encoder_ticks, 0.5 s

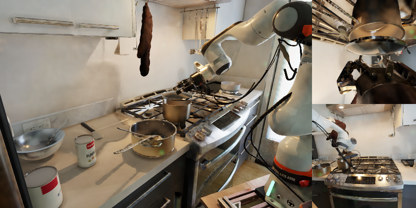R joints -5 -3 10 -129 75 122 -120, 555 227 208, 20 84 -50, -98 22 -2, 77. Camera -367 687 481, 89 -33 -33, -34 -94 1
1991,2017,2164,585,2900,3431,681,77

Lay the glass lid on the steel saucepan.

1996,2024,2159,594,2891,3427,691,36
